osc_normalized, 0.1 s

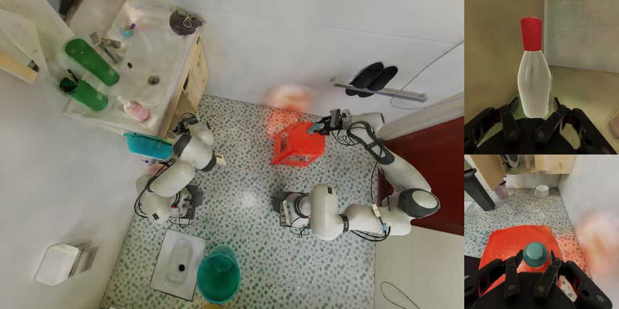R 553 -552 518, 16 62 -77, 97 -24 0, 66. L 456 553 413, -14 92 -38, 99 15 0, 83. Camera 72 -1 1550, 23 5 -97, 7 -100 -3

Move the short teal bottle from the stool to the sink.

[0.001, -0.003, 0.002, 0.000, 0.000, 0.000, 0.46, -0.001, -0.001, 0.002, 0.000, 0.000, 0.000, -0.87]
